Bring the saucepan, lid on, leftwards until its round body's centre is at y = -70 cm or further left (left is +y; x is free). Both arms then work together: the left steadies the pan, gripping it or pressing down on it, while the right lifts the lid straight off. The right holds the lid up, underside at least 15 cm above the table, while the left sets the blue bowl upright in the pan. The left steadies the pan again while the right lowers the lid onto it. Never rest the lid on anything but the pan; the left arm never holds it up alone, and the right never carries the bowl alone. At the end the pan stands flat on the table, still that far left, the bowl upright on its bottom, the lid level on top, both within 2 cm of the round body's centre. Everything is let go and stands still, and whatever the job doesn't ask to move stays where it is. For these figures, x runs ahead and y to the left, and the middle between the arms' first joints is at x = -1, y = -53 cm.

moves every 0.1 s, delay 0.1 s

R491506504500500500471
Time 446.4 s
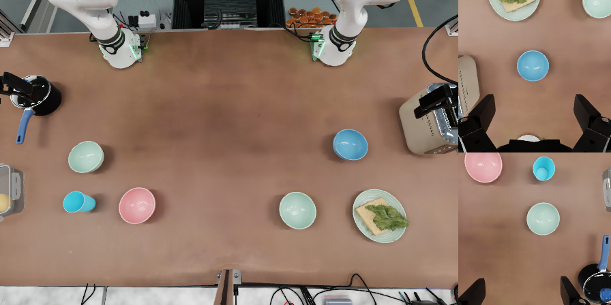C571 R365630329497599510400498493089e364571440 L618625312501600503400501499089e626573428

R482513508500500500471
R471520513499500500473
R463525517498499500490
R459525522
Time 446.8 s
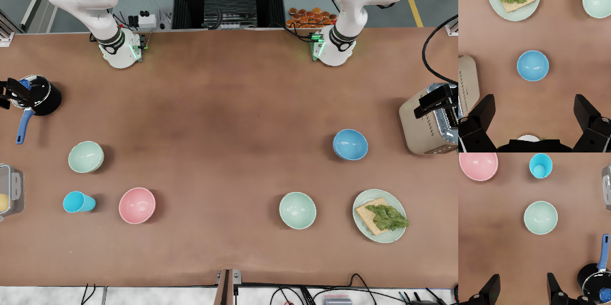C571 R360634329498599511400499494060e364571441 L618625312501600503400501499089e626573428

R469517522
R469516523497498500500
R469517523497498501500
R464521524497498501500
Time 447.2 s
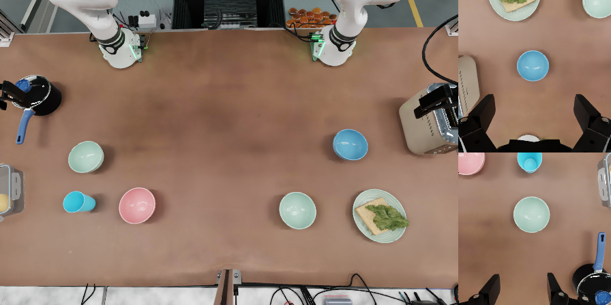C571 R351641333499599511400500494060e363570445 L618625312501600503400501499089e626573428

R470517521497498501500
R468518521497498501500
R467519522497498502500
R463521523497498502500
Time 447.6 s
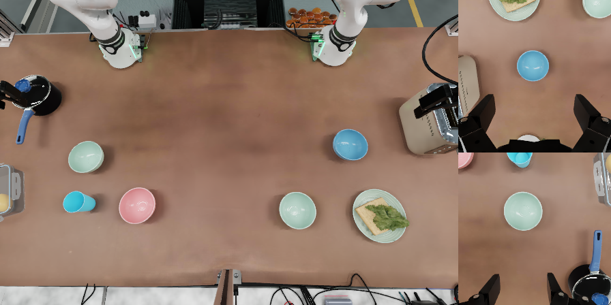C571 R342647338500600510400501493060e362570449 L618625312501600503400501499089e626573428

R469516521497498502500
R468517521497498502500
R467518522497498502500
R463521523497498502500
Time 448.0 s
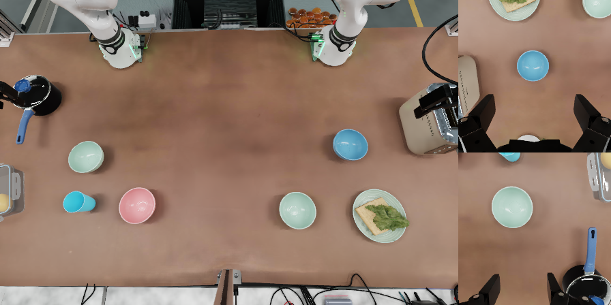C571 R332654342501600508400501493060e361569452 L618625312501600503400501499089e626573428

R470516520497498502500
R469517521497498502500
R468517521497497502500
R465520523497497503500
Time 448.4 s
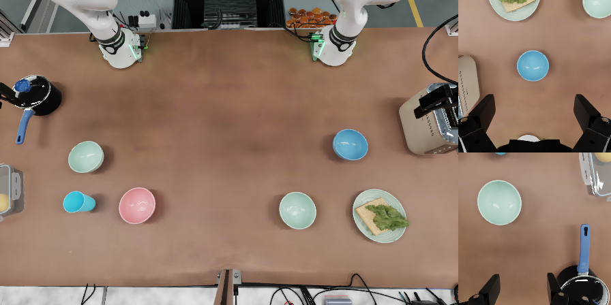C571 R324660346501600507400502493060e360569453 L618625312501600503400501499089e626573428

R471515520497498503500
R471517520497498502500
R470518520497498502500
R466521522497497502500
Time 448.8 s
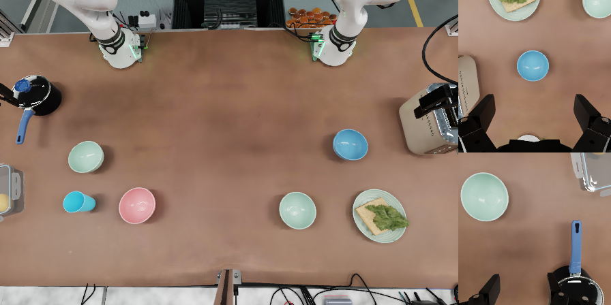C571 R315667350501600505400502493060e359569454 L618625312501600503400501499089e626573428

R472516519498497502500
R471518519498498502500
R470521518498498502500
R465525519498498502500
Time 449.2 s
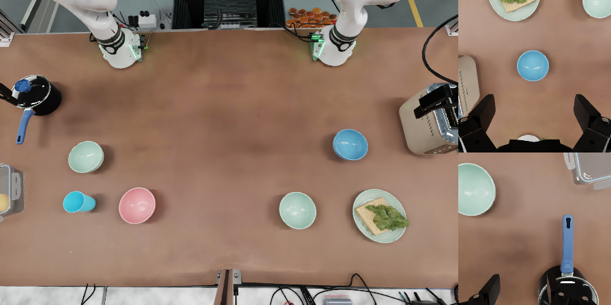C571 R307673355502600503400502492060e358569455 L618625312501600503400501499089e626573428

R471521516499498502500
R470523515499498502500
R469526514499497502500
R467529514499497502500
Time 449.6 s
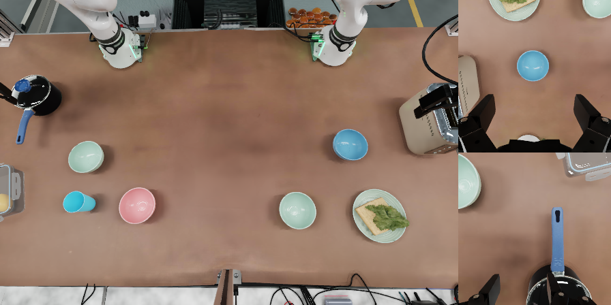C571 R299680360502600501400502492060e356570454 L618625312501600503400501499089e626573428

R472525513
R475523511
R480519508
R483517507
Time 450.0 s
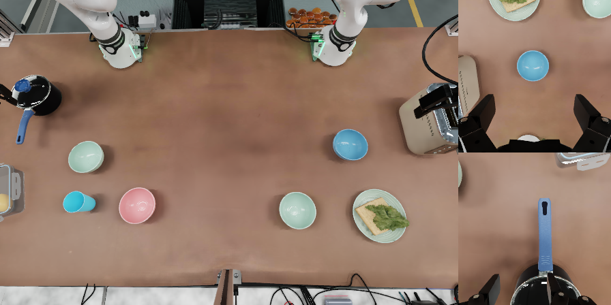C571 R291688363501600501400501491060e354570451 L618625312501600503400501499089e626573428

R485515506
R487513505
R489510504
R491509503
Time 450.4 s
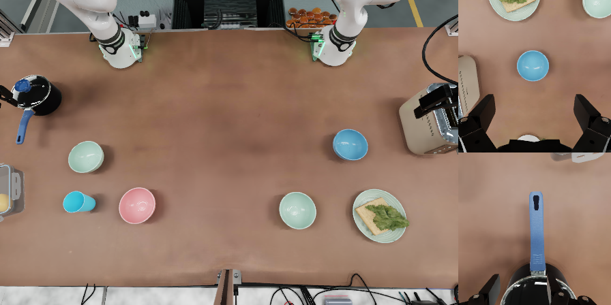C571 R287692365500600502400500490060e353571448 L618625312501600503400501499089e626573428

R492508503
R492508503
R493508503
R495506502
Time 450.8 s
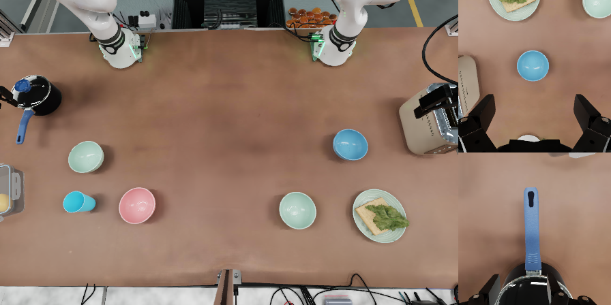C571 R284694367499600503401500490060e352571446 L618625312501600503400501499089e626573428

R497504501
R498503500497500499500
R499502499497500499500
hold
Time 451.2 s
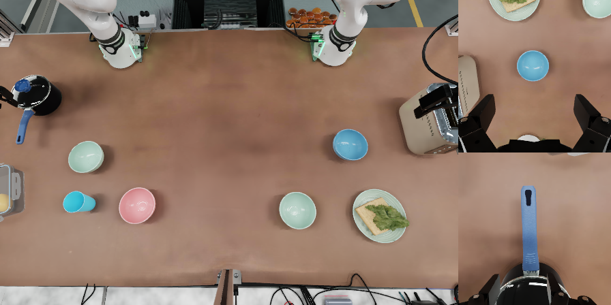C571 R284695367499600502401500490060e352571446 L618625312501600503400501499089e626573428

hold
hold
hold
hold
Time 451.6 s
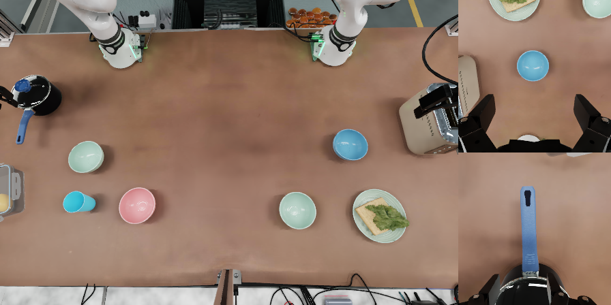C571 R284696367500600501401500490060e352571446 L618625312501600503400501499089e626573428

hold
hold
hold
hold
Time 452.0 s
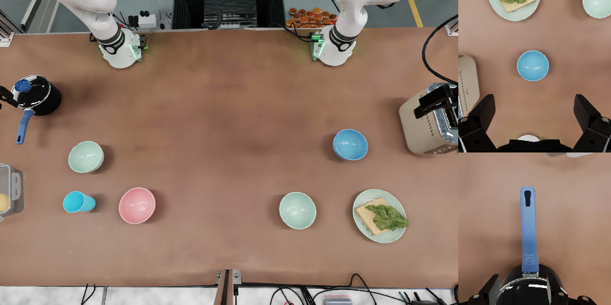C571 R283696367500600500401500490060e352571446 L618625312501600503400501499089e626573428

hold
R500508495
R500517489
R500530484
R499540481501499500500
R500544480
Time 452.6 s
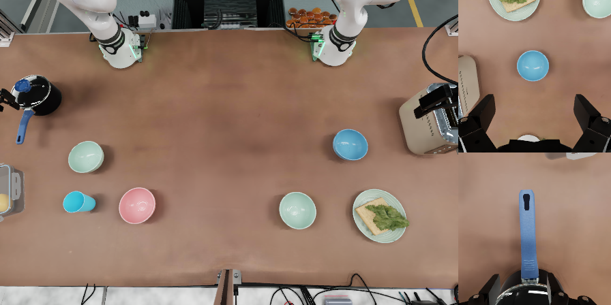C571 R283700365500600498400500490060e351572443 L618625312501600503400501499089e626573428

R499534484
R499529487
R499522489
R499518490
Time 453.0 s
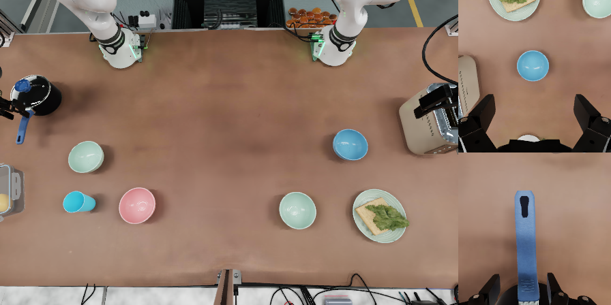C571 R283711362500600500401500490060e348575434 L618625312501600503400501499089e626573428

R499516491
R500514491
R500513492
R500512492
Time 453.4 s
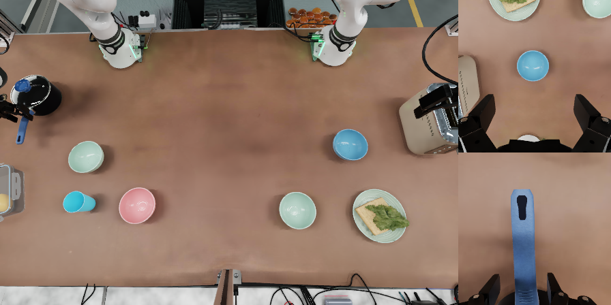C571 R283715362500600499401500490060e347576430 L618625312501600503400501499089e626573428

R500512492
R500511492
R500510492
R500507493
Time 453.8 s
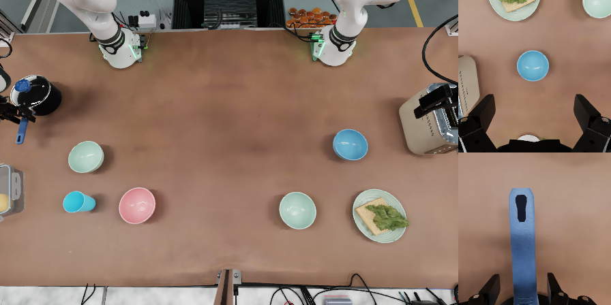C571 R283718362500600500401500490060e346577428 L618625312501600503400501499089e626573428

R499505493
R499503493
R499502493
R499501493
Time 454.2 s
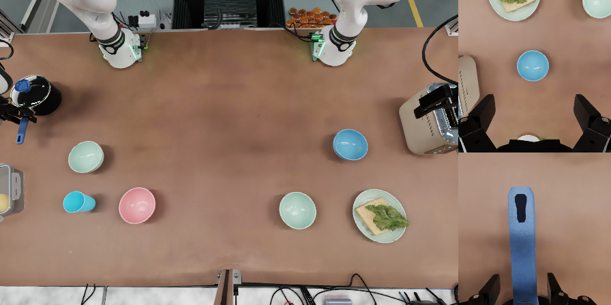C571 R283720362500600500401500490060e346578427 L618625312501600503400501499089e626573428

R499501493
R499501494
R500502495
R500502496
R500502497
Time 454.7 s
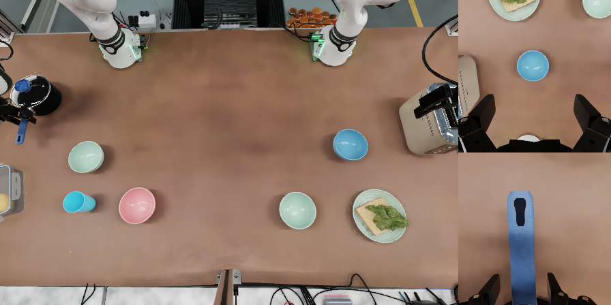C571 R283720361500600500401500489060e346578427 L618625312501600503400501499089e626573428

R500501498
R500501498
hold
hold
